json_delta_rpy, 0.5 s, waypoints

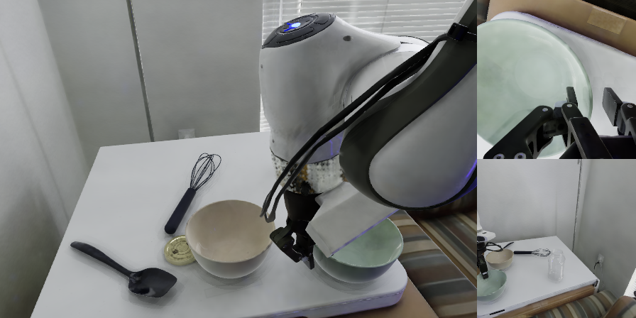R 501 142 61, -5 -21 -98, 25 94 -22, 34. Camera 321 471 447, 63 -58 -51, -69 -73 -2

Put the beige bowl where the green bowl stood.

{"arm": {"position": {"x": 2.7, "y": 4.4, "z": 39.7}, "rotation": {"roll": 0.6, "pitch": 0.3, "yaw": 0.0}}}
